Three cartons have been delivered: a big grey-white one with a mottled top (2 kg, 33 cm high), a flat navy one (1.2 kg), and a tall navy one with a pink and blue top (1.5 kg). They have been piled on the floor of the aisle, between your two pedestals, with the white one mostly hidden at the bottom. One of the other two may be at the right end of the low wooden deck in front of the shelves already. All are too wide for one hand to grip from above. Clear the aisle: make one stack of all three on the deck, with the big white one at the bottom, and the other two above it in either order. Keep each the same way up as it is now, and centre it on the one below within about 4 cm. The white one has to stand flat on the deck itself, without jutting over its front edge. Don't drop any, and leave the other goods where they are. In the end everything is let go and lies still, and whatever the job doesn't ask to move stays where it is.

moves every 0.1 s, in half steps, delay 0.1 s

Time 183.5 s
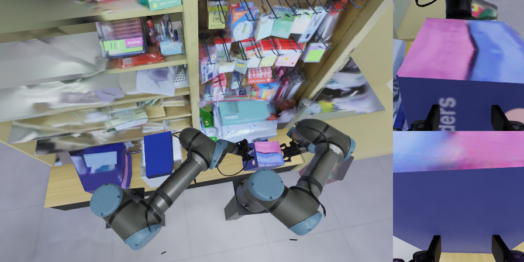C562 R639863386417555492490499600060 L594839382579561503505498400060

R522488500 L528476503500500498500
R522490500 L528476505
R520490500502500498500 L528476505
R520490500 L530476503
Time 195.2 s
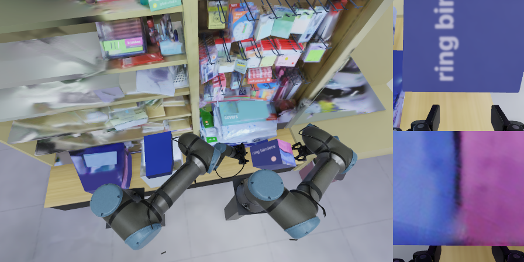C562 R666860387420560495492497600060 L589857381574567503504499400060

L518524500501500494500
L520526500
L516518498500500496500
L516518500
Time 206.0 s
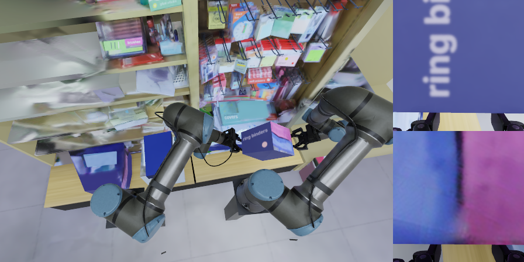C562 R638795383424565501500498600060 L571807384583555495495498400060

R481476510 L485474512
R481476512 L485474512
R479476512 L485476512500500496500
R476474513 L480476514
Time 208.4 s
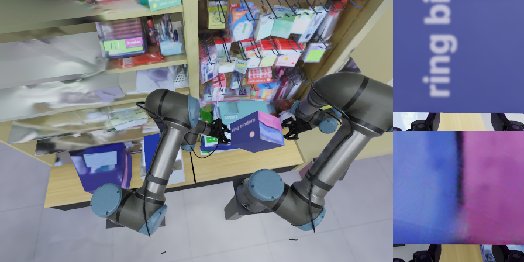C562 R618776390427569502501498600060 L553791392586551495495498400060

R492492503 L496490504
R494492503 L498492504
R494492503 L498492502
R494494503 L496492502
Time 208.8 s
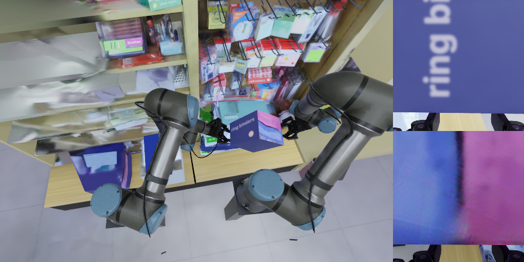C562 R617775391428570502501498600060 L551791392586551495495498400060

R494494503 L496490502
R494492503 L498490504
R494492503 L498492502
R494492503 L498492502500500496500
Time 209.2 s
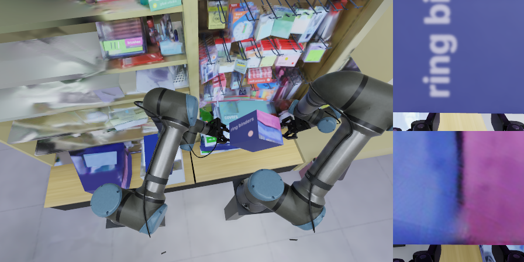C562 R616775391428570502501498600060 L551790392586551495495498400060

R494494503 L498492502
R496494504 L498492502
R496496502 L498496502
R494494501500500498500 L498496500
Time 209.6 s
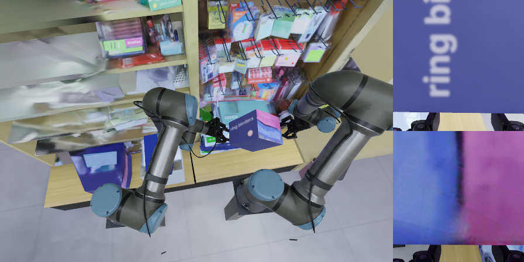C562 R616774391428570502501498600060 L550789392587550495495498400060

R494494501 L498494502
R494494501 L498494502
R496496502 L498492502
R496496502 L498492502
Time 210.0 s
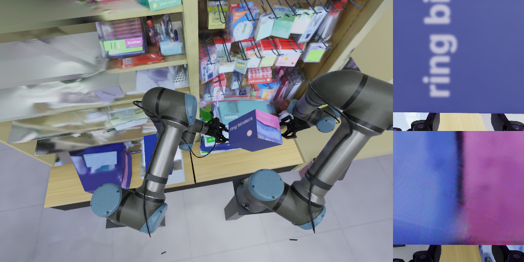C562 R615773391429570502501498600060 L549789392587550495495498400060

R498496502 L500492502
R498496502 L500494502
L502496502
L502496502
L502496502
L502496500
L502496500
L502496500
L502496500
L502496500
L502496500
L502496500
L502496500
R496496502 L498494502
R492494501 L496492502
R486488502 L490488503
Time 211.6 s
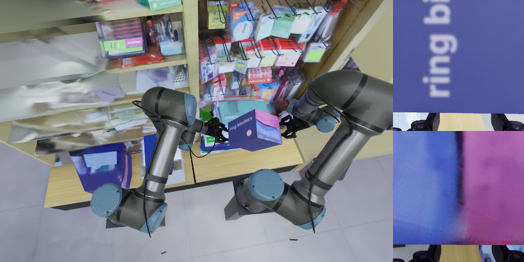C562 R614773391429570502501498600060 L549789392587550495495498400060

R482484502500500498500 L486484502500500496500
R477480504 L480480502
R475480503500498496500 L478480502
R482484502 L484484502
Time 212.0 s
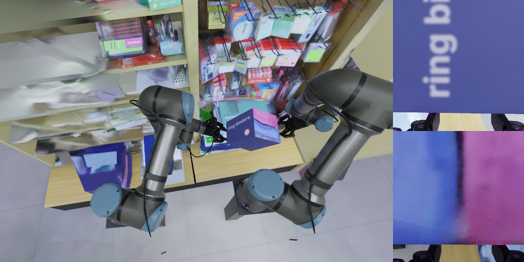C562 R611770392430571502501498600060 L545787392587548495495498400060

R480484502 L484484502500500496500
R478484500 L482484500
R472480501500500498500 L476482501
R482484502 L484486502502500496500
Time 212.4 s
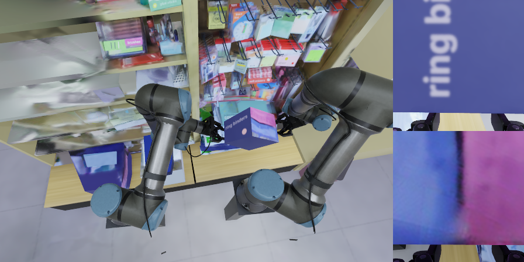C562 R607767392430572501500498600060 L542785392588547495495498400060

R482484502 L484486500
R480484500498500498500 L482484500
R472480499500500496500 L476484497498500498500
R474480501 L476482499500500496500
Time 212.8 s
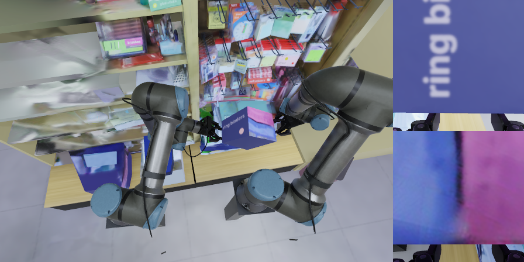C562 R603764392431573501500498600060 L538783392589546495495499400060

R474482501500498496500 L476484497
R472482501 L476484497500498496500
R472482501 L476484497
R474482499500500498500 L476484497500498496500
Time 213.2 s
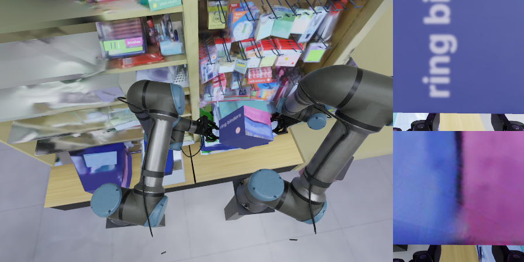C562 R598761392433574500499498600060 L534781392589545496496498400060

R472482499 L476484499
R472482499500498496500 L476484497500500496500
R472484499 L474486497
R474484499 L476486495500500496500
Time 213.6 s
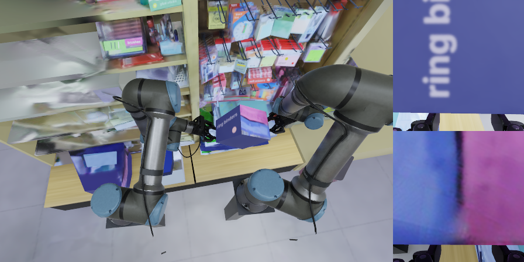C562 R593758391434575500498498600060 L529779391590543496497498400060

R474486499500498498500 L476486497500498496500
R472484501 L476486497
R470484499500498496500 L474486497500498496500
R476488497 L478488498
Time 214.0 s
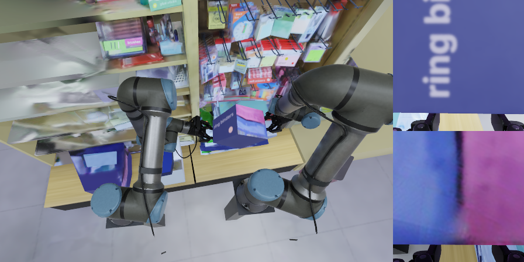C562 R588755391435576499497498600060 L524777390591542497498498400060

R476488497 L478488496
R476488499500498498500 L476488495500498496500
R470486499 L472488495
R480490500 L482490498
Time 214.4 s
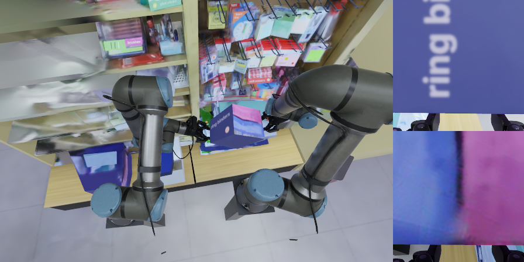C562 R583753391436577499496499600060 L520775389591540498499498400060

R480492500 L482492496
R476488501500498498500 L480490498500498496500
R470486499 L472490495
R470488499500498496500 L474490495
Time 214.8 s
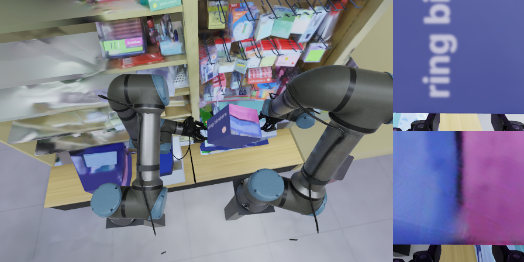C562 R579751390437578498495499600060 L516774388592539499499498400060

R470490497 L473490493500498498500
R474490501 L476490495
R474490499500498498500 L476490495500498496500
R472488501 L476492495
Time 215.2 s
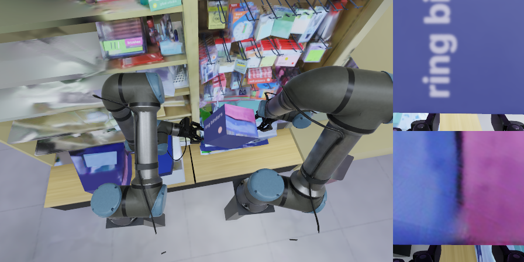C562 R574749390438579498495499600060 L511773387592538500501498400060

R474490499 L478490496500498496500
R476490499500498498500 L478490496
R474490499 L476490495502498496500
R476492501502496498500 L478492496
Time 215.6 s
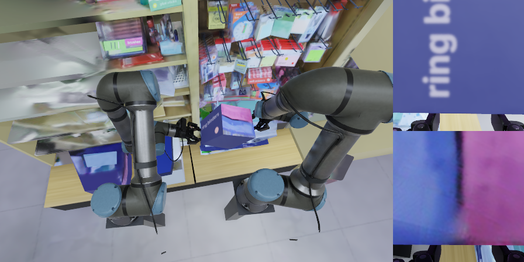C562 R569748389439579497493499600060 L507772386593537501502498400060

R476492501 L478494496500498498500
R474492501 L476494495500496498500
R478492500500498498500 L480494496
R478494500 L480494496
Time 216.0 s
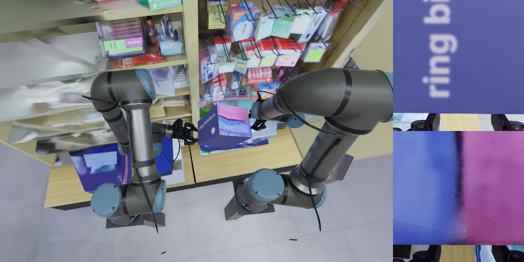C562 R565746389440580496492498600060 L502771385593536503503499400060

R476492499 L479494494500498498500
R478494500 L480494496
R478492500500498498500 L480494496
R476494501 L478494498500498496500
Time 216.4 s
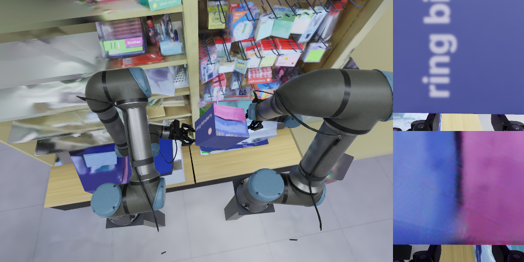C562 R561745389441580496491499600060 L499771384593536504504499400060

R478494502 L482494496
R480494500500498500500 L482496496
R476492499 L481496494
R468492498500496498500 L471496493500498498500
